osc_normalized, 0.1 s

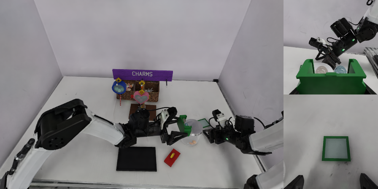R 325 -365 29, 73 30 -61, 37 -93 -2, 77. L 246 -178 151, 15 -99 -4, -99 -15 3, 74. Camera -163 -11 691, 75 0 -67, 2 -100 2

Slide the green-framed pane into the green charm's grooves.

[0.023, 0.007, -0.018, 0.001, -0.010, -0.005, -0.66, 0.000, 0.000, 0.000, 0.000, 0.000, 0.000, -0.47]
